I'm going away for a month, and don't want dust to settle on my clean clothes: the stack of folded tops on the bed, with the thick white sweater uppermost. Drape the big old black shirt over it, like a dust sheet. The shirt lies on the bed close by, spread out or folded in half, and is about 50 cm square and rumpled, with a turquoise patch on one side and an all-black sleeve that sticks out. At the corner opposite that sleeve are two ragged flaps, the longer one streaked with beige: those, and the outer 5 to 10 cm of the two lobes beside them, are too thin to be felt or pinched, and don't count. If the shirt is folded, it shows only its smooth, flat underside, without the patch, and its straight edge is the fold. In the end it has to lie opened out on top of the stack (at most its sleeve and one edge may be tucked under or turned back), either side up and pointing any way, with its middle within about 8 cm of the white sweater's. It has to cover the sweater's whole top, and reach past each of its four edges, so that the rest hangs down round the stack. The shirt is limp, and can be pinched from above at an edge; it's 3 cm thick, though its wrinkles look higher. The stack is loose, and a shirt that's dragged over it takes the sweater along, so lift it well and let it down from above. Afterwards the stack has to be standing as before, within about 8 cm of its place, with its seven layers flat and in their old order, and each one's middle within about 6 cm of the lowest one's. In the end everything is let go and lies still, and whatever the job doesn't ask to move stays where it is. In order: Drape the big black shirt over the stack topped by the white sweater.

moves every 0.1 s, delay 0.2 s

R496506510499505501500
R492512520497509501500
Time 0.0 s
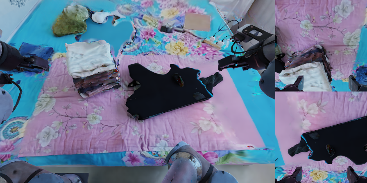C555 R589599344498587549400499497088 L410601344501588548400501500087

R484524539495519502500
R478534556493526502500
R472541568493533502500
R468545577493537502500
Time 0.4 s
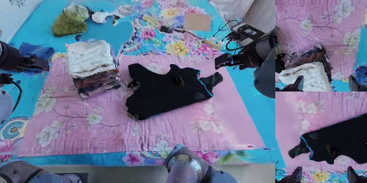C555 R587602348500588547400498505088 L410601344501588548400501500087

R466547581495539501500
R465548583496540500500
R464549583497540499500
R464550583498540498500
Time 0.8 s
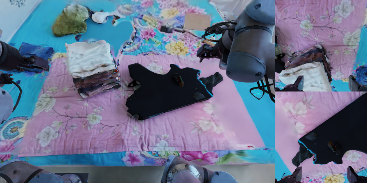C555 R580612365511592539406497533088 L410601344501588548400501500087

R464553581499540497500
R465555580500539496500
R466559578501538495500
R468562576502537495500
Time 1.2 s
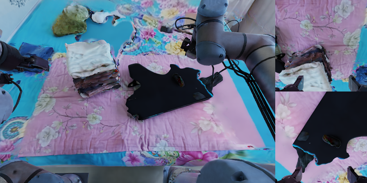C555 R572624385524592530422500563088 L410601344501588548400501500087

R470569570503534495500
R472574565504531495500
R476582556504527495500
R479587549504523495500
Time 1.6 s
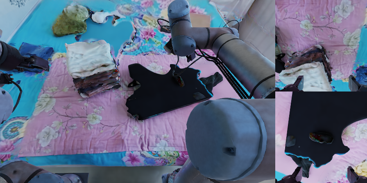C555 R565639403536591522445502584088 L410601344501588548400501500087

R483580538503518496500
R487571530503514496500
R491550520502509497500
R494532513501506498500
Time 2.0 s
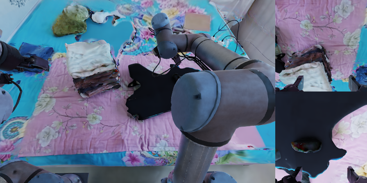C555 R560658415543589516463501593088 L410601344501588548400501500087

R497518507501503499500
R498509504
R499504502
R499502501
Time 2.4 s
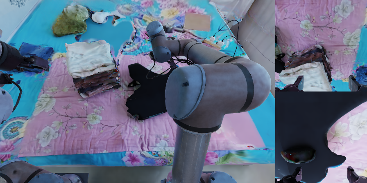C555 R558668419546588515469500595088 L410601344501588548400501500087

hold
hold
hold
hold
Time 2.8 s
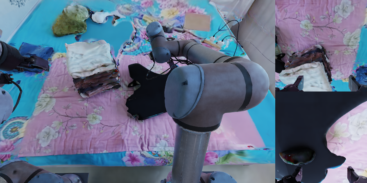C555 R558669419546588515469500595088 L410601344501588548400501500087

hold
R500509499
R500519498
R499537497
R499553496
R499556496
R499556497499500500500
R500547498
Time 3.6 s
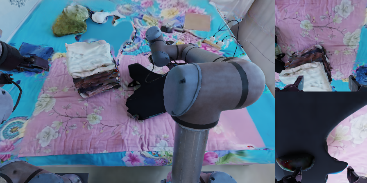C555 R557676419546588515469500595088 L410601344501588548400501500087

R500540498
R500527499
R500518499
R500510499
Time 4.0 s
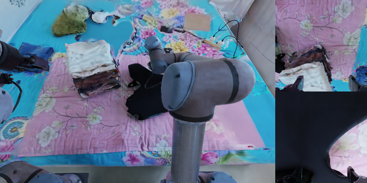C555 R557688418546588515469500595088 L410601344501588548400501500087

R500505499
R500503499
hold
hold
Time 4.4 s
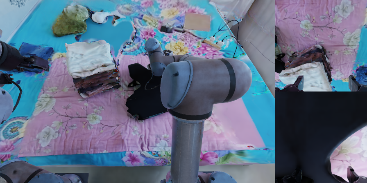C555 R557691418546588514469500595088 L410601344501588548400501500087

R500501500500501500460
R500501500500501501460
R500501500500501501460
hold
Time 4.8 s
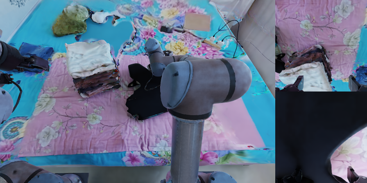C555 R557691418546588514469501595088 L410601344501588548400501500087

R500500500500500500460
R501499501500500500460
R501499501500500500460
R501499501500500500460
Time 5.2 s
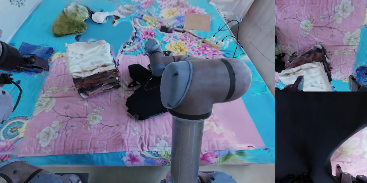C555 R557692418545588514470500595047 L410601344501588548400501500087

R500499500500500500465
R500500500500500500480
R500500500500500500488
R500500500500500500488
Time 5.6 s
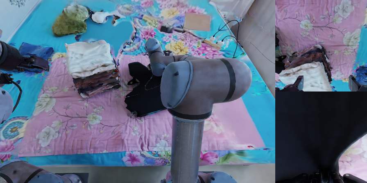C555 R557691418545588514470500595012 L410601344501588548400501500087

R500490498500500500488 L512502506499503500500
R501479496 L523504513499506500500
R503459489500500499490 L547509526498512500500
R505441483 L566511537497516500500
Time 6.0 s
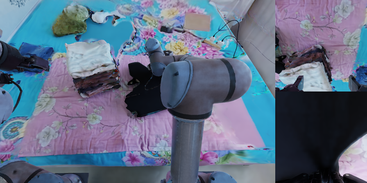C555 R557691418545588514470501595012 L410601344501588548400501500087

R508430474 L581514545496520500500
R510425467501499499490 L590516549496522500500
R513425458 L595518551497524500500
R515427452 L598519552497524500500
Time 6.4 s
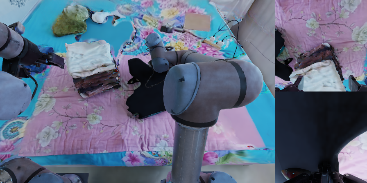C555 R558679415546588514470501595011 L424604352507589546401501512087

R517432445 L598520552498524500500
R519437439 L599521553498524499500
R521445434502500501490 L599522553499525499500
R522451429504500501490 L598523553499525498500
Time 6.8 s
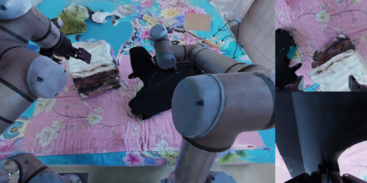C555 R562662404546588515469500595010 L447608365515590541405502531087

R523460425508500503490 L598525553500525498500
R524466422512500504490 L597527552500524498500
R524475420515500505490 L597529552501524498500
R525482419516500505490 L597531552502524497500
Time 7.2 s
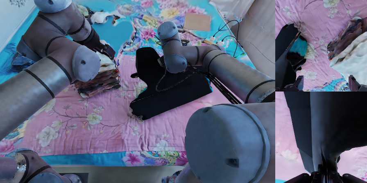C555 R567650387545588517469497595010 L470614378524590536414503550087

R525491418517500505491 L596533552502524497500
R525498417517500505491 L595536551503524497500
R522504427515500504491 L594539551503523496500
R518508437513500504491 L593542550503523496500
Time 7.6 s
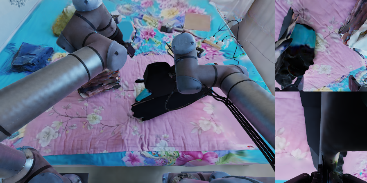C555 R573645368541587528470484594009 L493621390533589531425504566087

R512508456509500502491 L591547549504522496500
R507506473506500502491 L590551548504522496500
R504503485504500501491 L586557546504521496500
R502501493 L583563545505520496500
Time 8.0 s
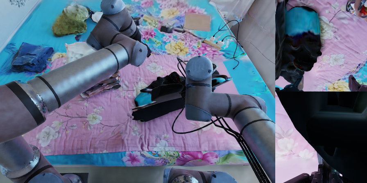C555 R578646353538584537470473592009 L515631403541587526439504579087

R501500496 L577571541505518496500
L571578538505517496500
L565584535504515496500
L561589533504515496500
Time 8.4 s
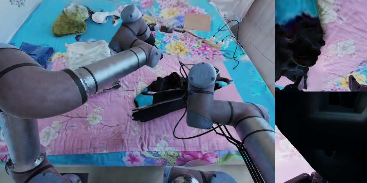C555 R579646350538584539470471591009 L535645414548585522453503588087

L552580528504512496500
L544571523503511497500
L531550515502507498500
L520532509501505499500
